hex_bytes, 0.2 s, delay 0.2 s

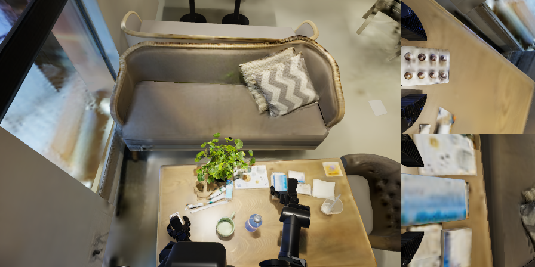R 455 1431 442, 6 77 64, 100 0 -10, 92. L -159 1492 261, -29 76 58, 88 -3 47, 79. Camera 1504, -1 87 50, 100 2 0

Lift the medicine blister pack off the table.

8437F67708008008002107D57E67C28307ED84A4EC
